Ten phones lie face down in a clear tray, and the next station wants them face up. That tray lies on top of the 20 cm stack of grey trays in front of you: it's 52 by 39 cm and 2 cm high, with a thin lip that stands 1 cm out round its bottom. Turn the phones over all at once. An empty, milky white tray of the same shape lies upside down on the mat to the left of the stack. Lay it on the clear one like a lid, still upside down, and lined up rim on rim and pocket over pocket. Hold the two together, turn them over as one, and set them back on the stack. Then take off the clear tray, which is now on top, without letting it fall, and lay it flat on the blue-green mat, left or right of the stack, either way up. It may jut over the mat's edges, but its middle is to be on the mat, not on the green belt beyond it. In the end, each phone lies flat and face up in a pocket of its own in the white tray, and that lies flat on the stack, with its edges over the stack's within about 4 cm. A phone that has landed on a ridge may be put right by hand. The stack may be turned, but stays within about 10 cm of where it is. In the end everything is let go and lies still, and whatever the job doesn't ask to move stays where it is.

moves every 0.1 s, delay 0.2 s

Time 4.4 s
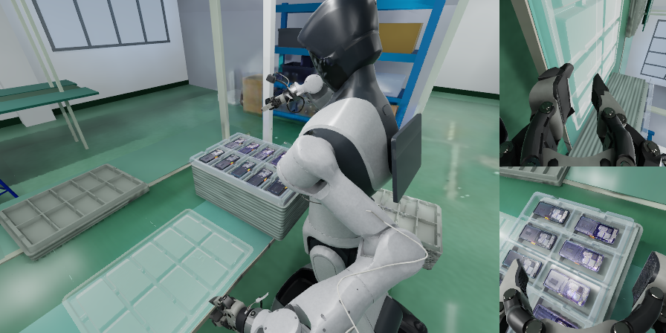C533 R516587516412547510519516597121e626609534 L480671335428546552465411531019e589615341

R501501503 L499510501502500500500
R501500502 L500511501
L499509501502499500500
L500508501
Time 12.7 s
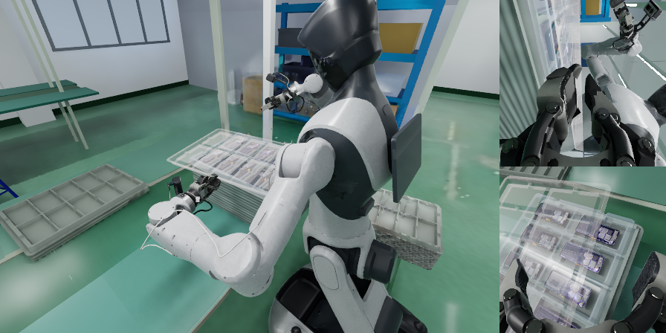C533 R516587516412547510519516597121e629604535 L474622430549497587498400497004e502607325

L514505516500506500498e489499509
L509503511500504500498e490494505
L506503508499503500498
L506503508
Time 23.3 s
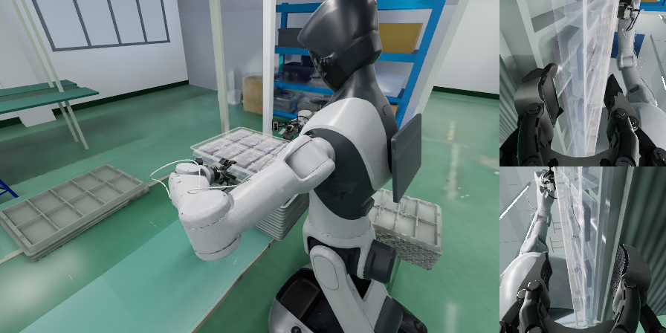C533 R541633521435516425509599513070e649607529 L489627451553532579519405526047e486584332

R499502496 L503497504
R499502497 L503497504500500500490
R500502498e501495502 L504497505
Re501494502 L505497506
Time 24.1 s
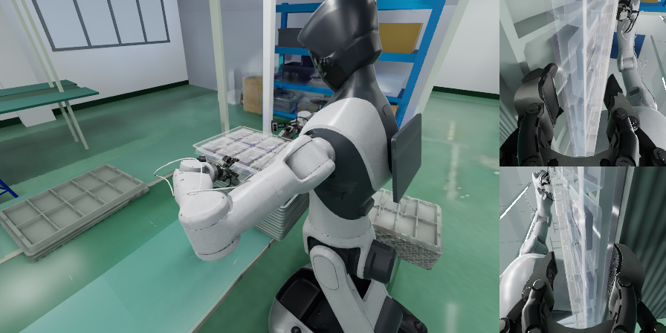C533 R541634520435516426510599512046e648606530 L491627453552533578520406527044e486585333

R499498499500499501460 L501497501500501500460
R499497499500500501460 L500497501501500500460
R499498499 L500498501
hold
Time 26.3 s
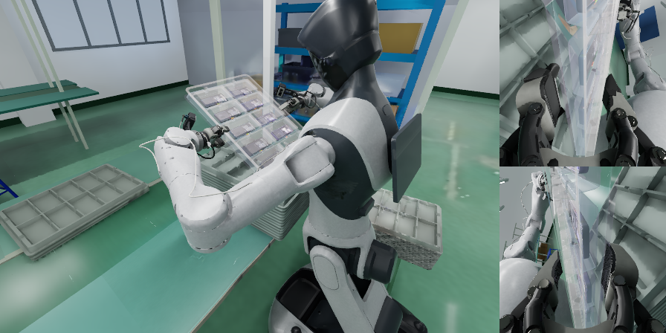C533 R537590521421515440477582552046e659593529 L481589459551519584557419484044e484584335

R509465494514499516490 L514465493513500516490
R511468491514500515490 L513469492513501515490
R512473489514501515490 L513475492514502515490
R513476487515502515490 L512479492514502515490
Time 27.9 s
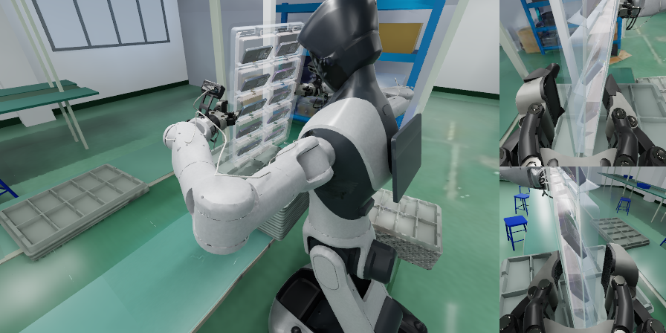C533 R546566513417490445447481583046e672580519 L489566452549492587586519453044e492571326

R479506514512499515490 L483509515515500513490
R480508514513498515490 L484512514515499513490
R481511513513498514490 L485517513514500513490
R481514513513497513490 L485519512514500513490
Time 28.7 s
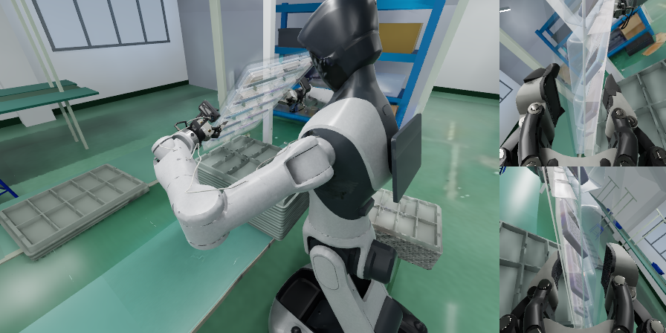C533 R531578524426487434460430559045e650597532 L476578462557482580566569469044e480589342

R484520507509497507490 L487521508504501512490
R485522505509498506490 L488522506504501512490
R485526504511498507490 L489527504505501514490
R487526503510498506490 L490527504504500512490
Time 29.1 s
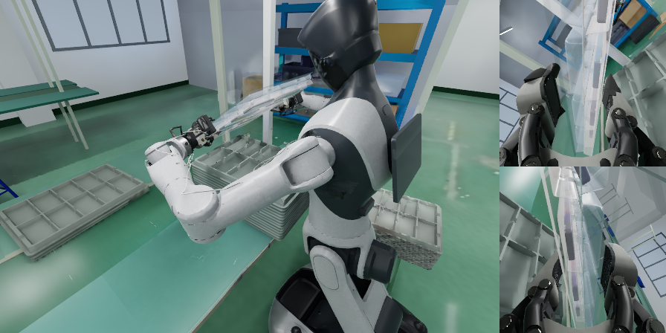C533 R525588527429491430467417545044e640602534 L470588464561487578550582474043e477595350

R491526499510498506490 L494528499505499512490
R494529495512498507490 L498533495506499513490
R496528494510498505490 L499533494504499511490
R502526490509498504490 L504532491503499509490
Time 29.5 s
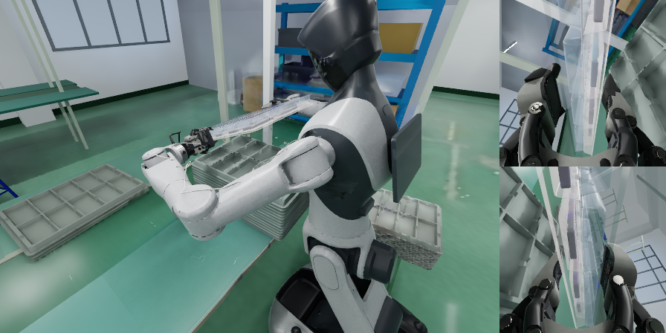C533 R521600528431497428475408529043e635605535 L468599464563492577534592482043e476597352

R506524487510498504490 L510531487505498509490
R509525485510498504490 L513534484505498509490
R511522484509498504490 L515533483505498508490
R512521482508497504490 L516531482506498507490
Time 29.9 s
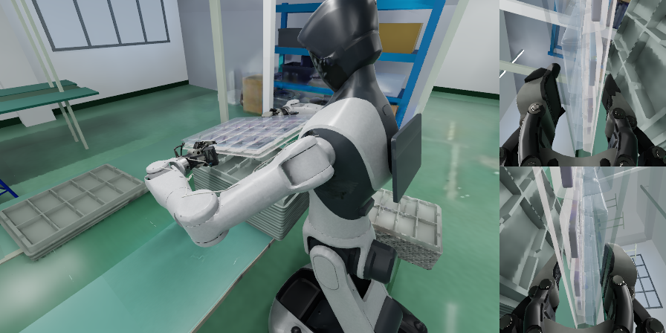C533 R523610524432503427481403514043e636606534 L471611459562495578522597489043e479598348

R513520482508497504490 L517530482506498506490
R513519482507497503490 L517528483505498505490
R513516484505498503490 L515524485504498504490
R511513486504498502490 L513519487504499504490
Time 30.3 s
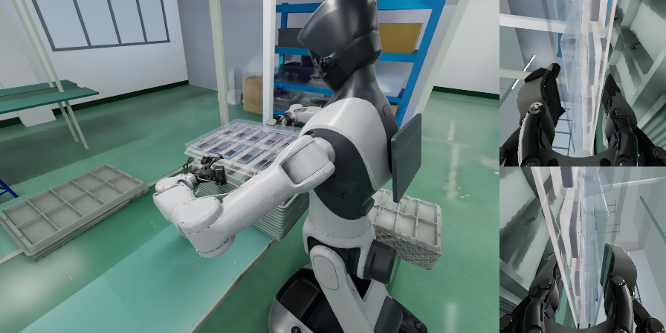C533 R527617519433507426488401502043e641606533 L477622452560493579513599499043e482598342

R508510488503498502490 L510516490503499503490
R506507490503498502490 L508513492502499502490
R504505493 L505508495
R504504494 L505506496501499501490
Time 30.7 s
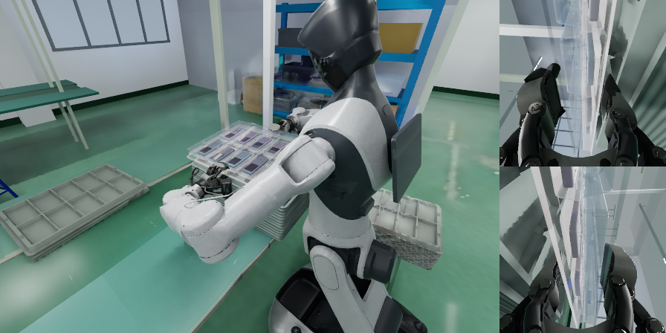C533 R531622515434509425491400496043e644606532 L481628448560491580509600504043e484598339

R504503494501499501490 L505506496502499502490
R503503494 L504506496
R503503495501499501490 L503505497502499501490
R503503495 L503505497
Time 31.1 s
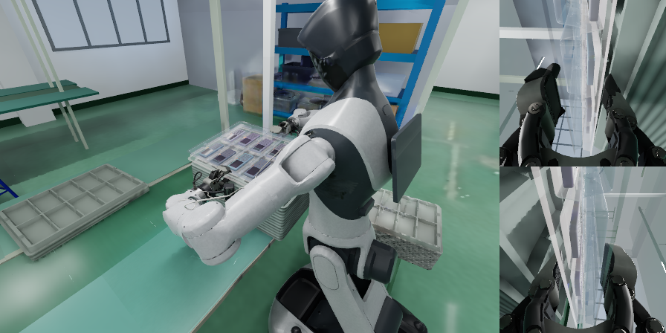C533 R532623513435510425492400494043e646606531 L483630446559491580508600506043e484597338

R503503495 L503505498
R502502495501499501490 L503504498501499501490
R502501496 L502503498
R501500497 L501502499
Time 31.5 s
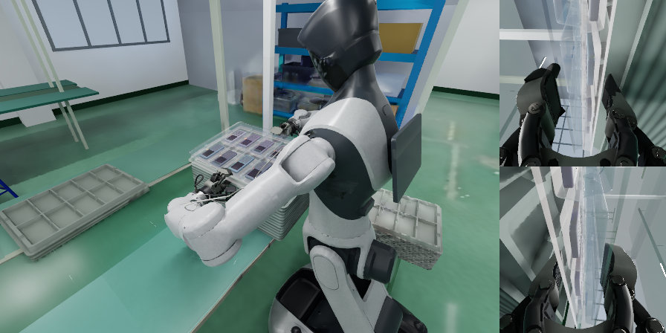C533 R533624512435510425493401492043e647606531 L484632445558490581506600507043e485597338

R500500497
R500500497
R500500498
R500500498
R500500498
R500500498
R500500498
R500500498 L500500500501500501515
R500500498 L500500500501500501515
R500500498 L500501500500500500513
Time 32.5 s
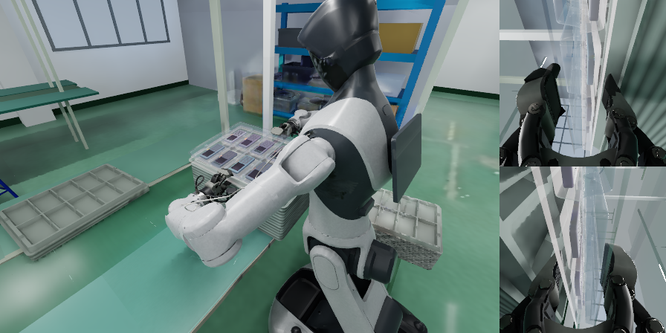C533 R533624512435510425494401492044e647605531 L485632444558490581506600508044e485597337

R500499498500500500460
R500499499500500500460
R500499500500500500460
hold
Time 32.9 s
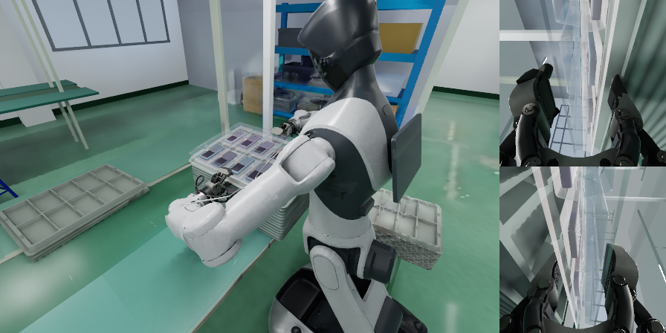C533 R533625511436510424494401492046e647605531 L485632445558490581506600508056e485597337

R502501504
R504502506499500500490
R508505511498500501490
R510507515498501502490
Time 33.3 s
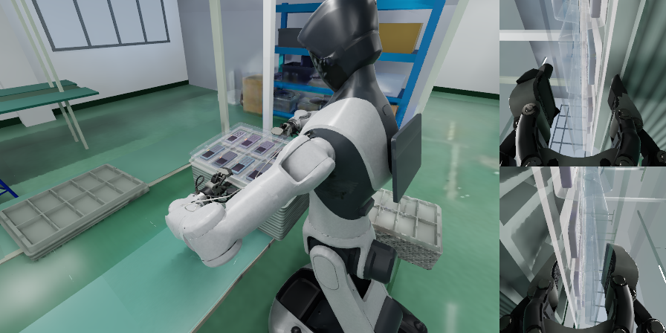C533 R534625512436510424494400492046e647606531 L485633445558490581506600508056e485597337

R509510515497501502490
R508512514497501502490
R505513510497501502490 L500497500499500501460
R504514507497501502490 L500495500498500502460
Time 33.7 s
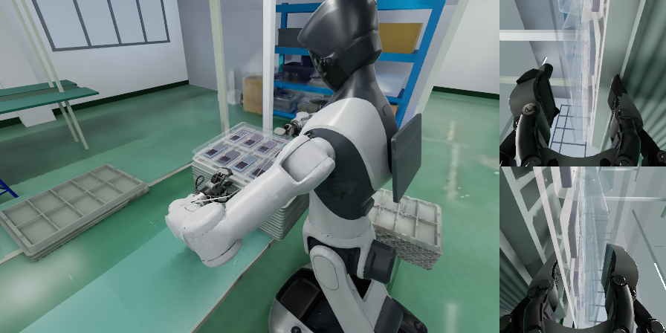C533 R538628517436505423497400496046e647607530 L485633444558490581506600508056e485597337

R502512504497501501490 L500490500495500505472
R501510504498500501490 L500486499492500506492
R501506503 L500486499494500506500
R500504501 L501490500497501504500
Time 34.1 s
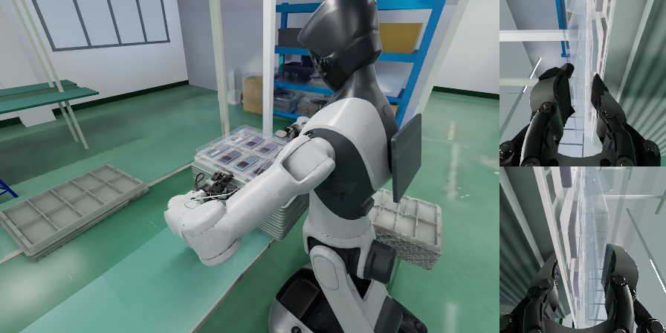C533 R539632519436501423500400499046e646609530 L484630444558499581502600500018e485593336

R500502500500501500514 L504495503
R500502500500501500511 L505498506
R502501503500501499508 L507499509
R504502507500502499500 L509499511
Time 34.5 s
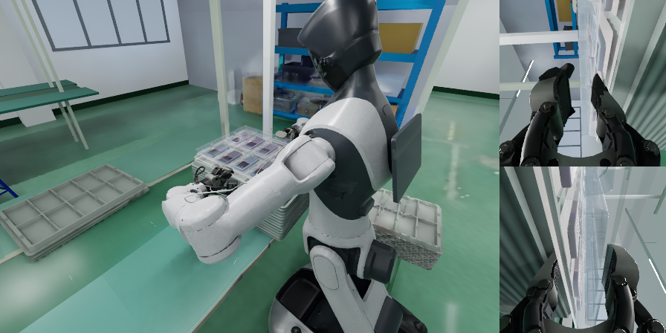C533 R539632519435500424501400500056e646609530 L485628445559503581498600497018e485590334

R509502514500505499500 L509499510
R514503519500506499500e512488500 L508499509
R517500522501507498500 L505499505500500501483
R517497523501508496500 L503499502500500501483
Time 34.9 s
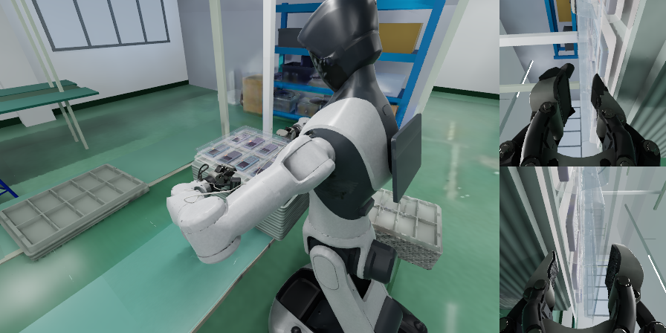C533 R542632523432499427501400501056e649607530 L488627449559503581498600498018e485591335

R511486516502507492500 L500495500500500500493
R506481508503506489500 L499494499501500499500
R503482503504503493500 L499493499
R503486502503503494500 L497484499503499498500
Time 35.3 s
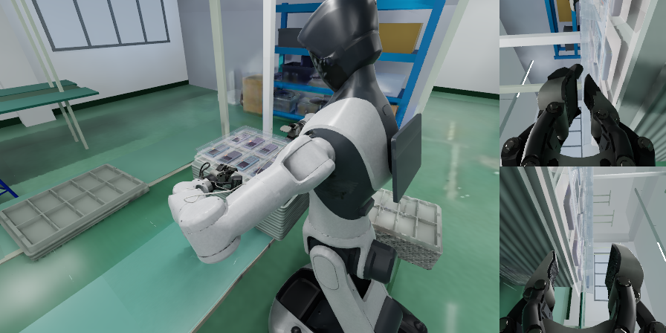C533 R546627529426508434491400499056e655600529 L488626450559502581499600498002e485591335

R502486502502503493500 L496474498505499497500
R502487502503502495500 L497476499504499498500
R501492503503502497500 L498483500503499499500
R500498502 L499490500
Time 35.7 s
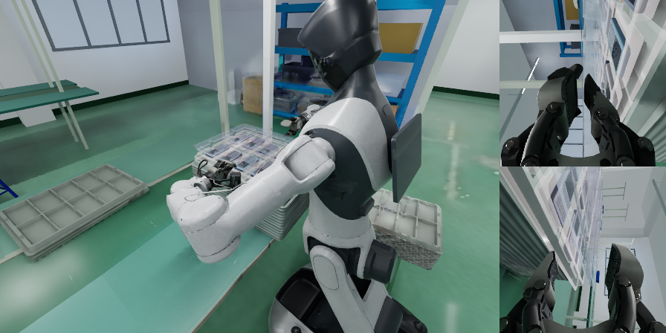C533 R547621530425515436483402497056e659595528 L487619449558497582502600503002e485589334

L500495500
L501497500
L500497500
L500498500
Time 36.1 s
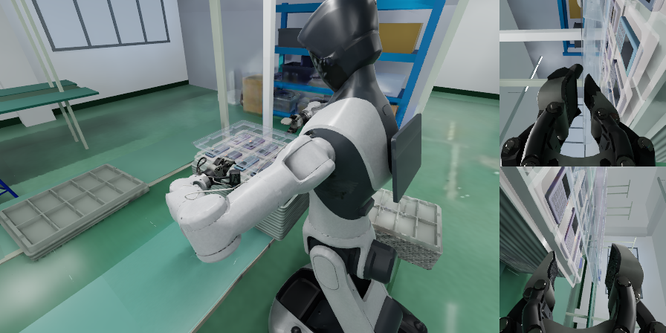C533 R547620530424517437481402496056e660594528 L487617449557496582503600504002e485588334

L500498501
hold
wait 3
R503500498499500499540 L497500497500499500500
R505499496498500498540 L494500494500497500500
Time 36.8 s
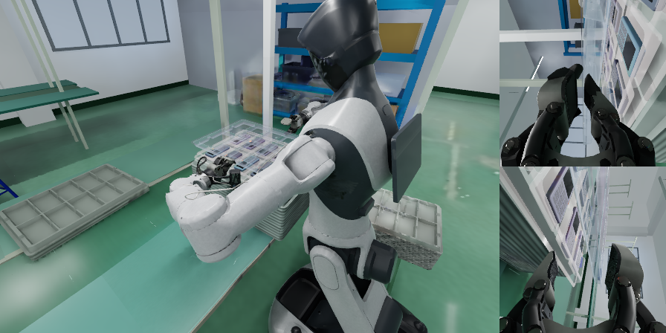C533 R547621530424518437481402495056e660593528 L487617449557495582502600504002e486587333

R513497491496499496540 L486500484500492500500
R520496486494499494534 L479501475500488499500
R520497486495499494522 L481504476499489499500
R521497485495499493510 L483505476498489499500
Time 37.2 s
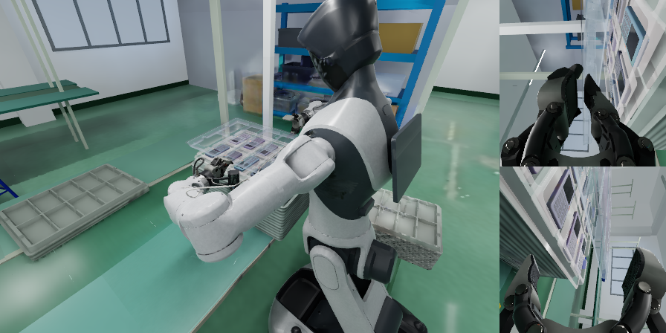C533 R551619527425518436476403500110e663591526 L481615444548493587502600507002e488582330

R523494483493498492500 L481503472499487499500
R523494484494498493500 L481504472498487500500
R523492484494499493500 L483504471498487500499
R524490483493499492500 L483503469499486499499
